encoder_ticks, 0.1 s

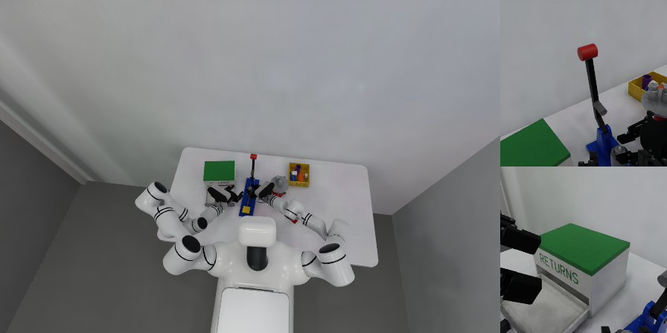R joints 34 109 -136 -74 20 20 23, 442 48 98, 58 59 -56, 71 -70 0, 35. L joints -58 -69 11 -126 31 66 59, 380 115 197, 74 -39 -54, -52 -85 -9, 49. Camera -170 18 1379, 51 3 -86, 6 -100 0
2440,3283,501,1201,2275,2270,2312,35,1384,1264,2173,609,2396,2801,2724,49

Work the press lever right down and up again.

2384,3241,511,1086,2259,2328,2317,36,1301,1230,2105,606,2240,2844,2740,50
